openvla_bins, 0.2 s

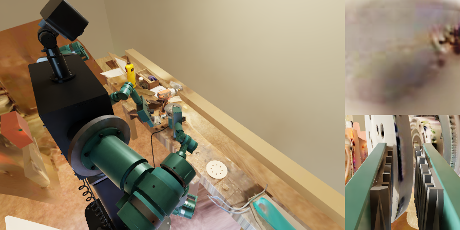R 16 -2 1118, -7 -35 93, 1 94 35, 11. L -140 42 1189, 34 67 66, 17 64 -75, 69. Camera 894, 0 -76 -65

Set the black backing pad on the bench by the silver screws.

129 129 128 127 128 128 21 128 128 128 128 128 128 204
